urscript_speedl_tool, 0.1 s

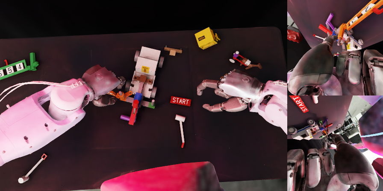R 182 746 144, -67 72 -17, 37 13 -92, 30, tips -52 -69 199, -48 -107 199, -28 -75 101, -8 -76 93, 11 -84 84. L -90 803 178, 17 99 -3, 35 -3 93, 28, tips -48 76 195, -46 113 194, -28 79 97, -7 80 91, 12 87 82. Camera 946, 0 98 20, 100 0 0

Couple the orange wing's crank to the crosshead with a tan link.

speedl(in_tool([0.026, -0.048, 0.025, 0.02, 0.12, 0.09]), a=5) # right
rq_move(168) # right
set_thumb([0.000, 0.000, 0.000]) # right
set_index([0.000, 0.000, 0.000]) # right
set_middle([0.000, 0.000, 0.000]) # right
set_ring([0.000, 0.000, 0.000]) # right
set_little([0.000, 0.000, 0.000]) # right
speedl(in_tool([0.051, -0.028, -0.011, 0.00, 0.00, 0.00]), a=5) # left
rq_move(176) # left
set_thumb([0.000, 0.000, 0.000]) # left
set_index([0.000, 0.000, 0.000]) # left
set_middle([0.000, 0.000, 0.000]) # left
set_ring([0.000, 0.000, 0.000]) # left
set_little([0.000, 0.000, 0.000]) # left
